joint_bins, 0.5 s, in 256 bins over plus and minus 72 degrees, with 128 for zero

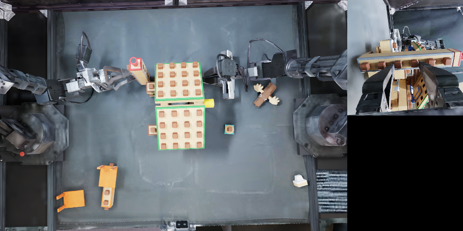R joints -40 22 49 131 48 -164, 168 -77 11, 0 87 -48, -100 0 0, 0. L joints 49 20 69 -146 88 89, 165 143 112, 23 -97 0, -1 0 100, 45. Camera -8 15 856, 7 1 -100, -3 -100 -1

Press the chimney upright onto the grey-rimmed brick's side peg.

128 128 128 128 128 128 0 128 128 128 128 128 128 0
